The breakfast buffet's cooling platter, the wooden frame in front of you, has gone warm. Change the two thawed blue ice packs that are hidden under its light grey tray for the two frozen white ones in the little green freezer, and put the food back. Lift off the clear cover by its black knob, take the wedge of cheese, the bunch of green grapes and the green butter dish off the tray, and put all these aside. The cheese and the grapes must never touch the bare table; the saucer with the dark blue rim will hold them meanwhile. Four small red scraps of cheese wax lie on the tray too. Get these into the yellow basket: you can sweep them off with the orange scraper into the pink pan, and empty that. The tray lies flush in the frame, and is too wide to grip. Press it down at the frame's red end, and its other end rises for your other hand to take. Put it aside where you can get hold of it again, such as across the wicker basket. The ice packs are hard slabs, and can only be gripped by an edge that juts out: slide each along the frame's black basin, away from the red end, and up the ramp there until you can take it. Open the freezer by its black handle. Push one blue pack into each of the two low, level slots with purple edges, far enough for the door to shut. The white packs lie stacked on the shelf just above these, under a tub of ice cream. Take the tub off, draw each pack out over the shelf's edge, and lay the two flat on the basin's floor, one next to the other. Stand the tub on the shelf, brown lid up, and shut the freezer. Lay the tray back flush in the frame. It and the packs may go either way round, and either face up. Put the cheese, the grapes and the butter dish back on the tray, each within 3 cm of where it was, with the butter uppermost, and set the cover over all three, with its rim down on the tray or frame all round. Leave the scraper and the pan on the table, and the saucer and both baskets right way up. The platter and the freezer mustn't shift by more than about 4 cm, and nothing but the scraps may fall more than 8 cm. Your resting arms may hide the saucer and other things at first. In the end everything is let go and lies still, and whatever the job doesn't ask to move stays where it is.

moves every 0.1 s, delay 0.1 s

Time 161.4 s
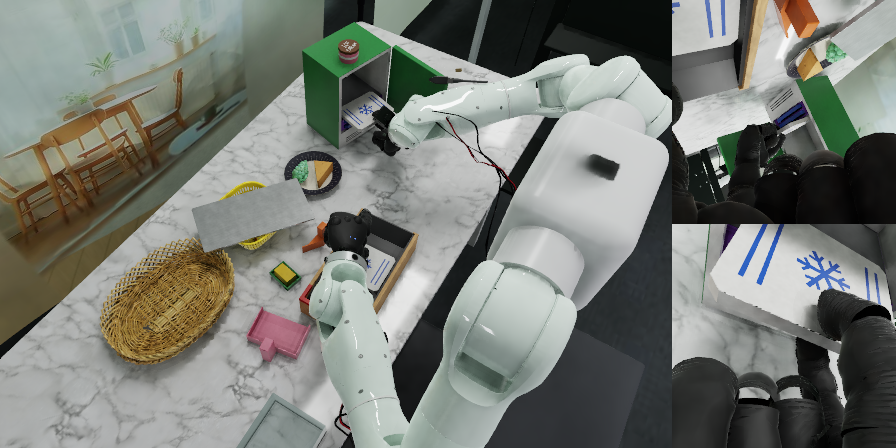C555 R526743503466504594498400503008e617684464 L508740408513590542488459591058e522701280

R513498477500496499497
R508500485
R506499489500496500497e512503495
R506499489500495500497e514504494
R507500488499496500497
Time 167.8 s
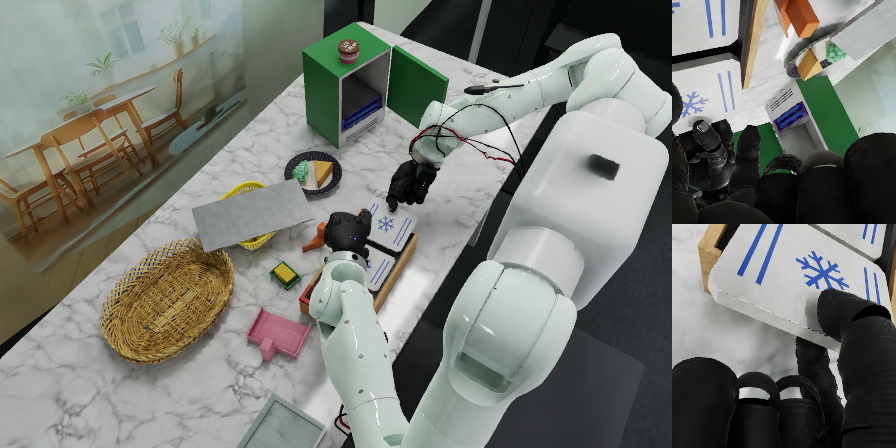C555 R529751433427528438483404476008e629674466 L508740408513590542488459591058e522701280

R500506500
R500505500
R499502498
hold
hold
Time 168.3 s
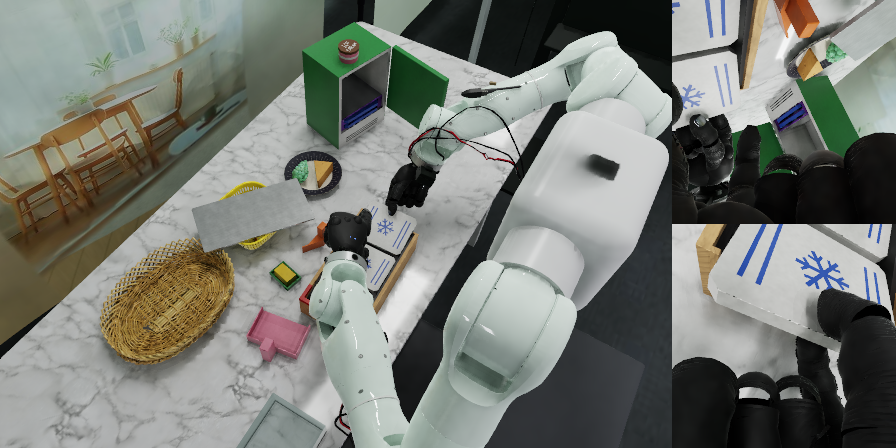C555 R529753432427528437483404476008e628674467 L508740408513590542488459591058e522701280

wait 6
R501501501500500500520
R501501501500500500520
R501501501500500500512
hold
hold
hold
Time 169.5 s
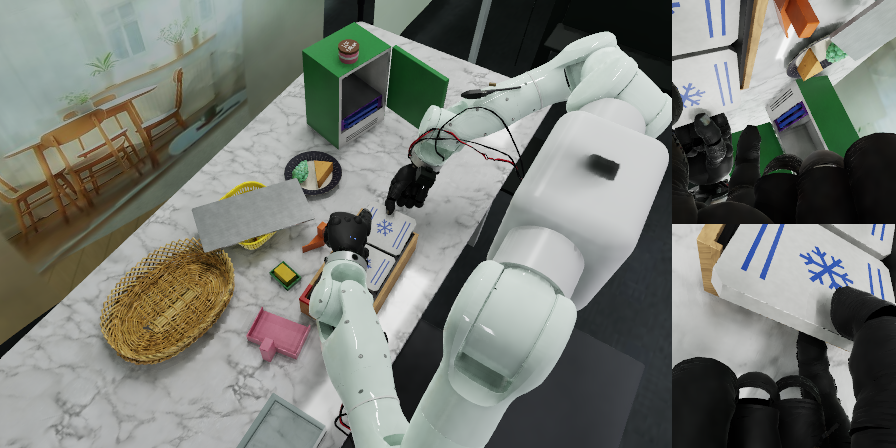C555 R529754432428529437483404476020e629674467 L508740408513590542488459591058e522701280

hold
R507494512
R513490524
R512486533506501501506
R509485534511502501506
R505482532515502502510
R503482533518502503509
